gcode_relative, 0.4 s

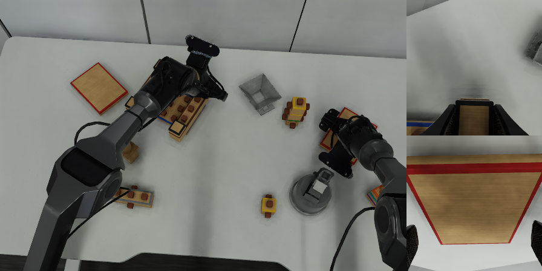R 458 -339 42, 43 -26 -87, 52 85 0, 99. L 544 32 82, 46 -22 -86, -43 -90 1, 31. Camera 28 -14 943, 40 4 -92, 9 -100 0

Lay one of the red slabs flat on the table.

T1 G91 G1 X0.3 Y-0.3 Z-0.3 A0.0 B0.0 C0.0 S99.6
T2 G91 G1 X-1.2 Y-1.1 Z-2.7 A0.0 B0.0 C0.0 S0.0
